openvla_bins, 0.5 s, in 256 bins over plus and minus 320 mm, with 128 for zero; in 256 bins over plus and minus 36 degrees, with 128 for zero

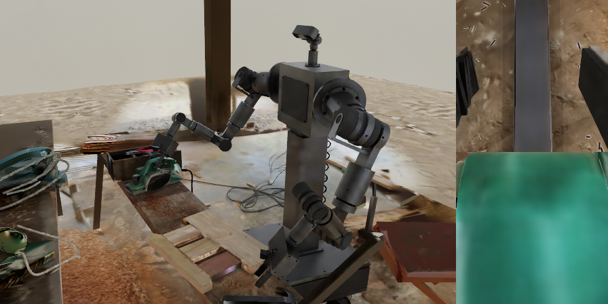R -410 67 2186, -50 86 -12, -63 -26 73, 69. L 100 406 1292, -57 77 30, 4 -34 94, 47. Camera 935, 0 -94 -34

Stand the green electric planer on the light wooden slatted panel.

128 130 129 128 128 128 179 128 128 128 128 128 128 123
